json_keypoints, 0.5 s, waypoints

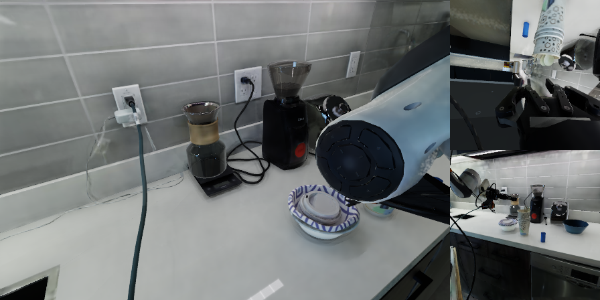R 471 68 255, 67 -70 -22, 69 71 -14, 45. Camera 85 400 429, 88 6 -47, 4 -100 -6
{"arm": {"points": [390.3, 152.3, 281.5, 448.7, 44.8, 259.4, 493.8, 90.8, 250.4]}}

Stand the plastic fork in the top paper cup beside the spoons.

{"arm": {"points": [390.6, 151.8, 280.0, 449.0, 44.4, 257.8, 493.6, 89.9, 248.7]}}
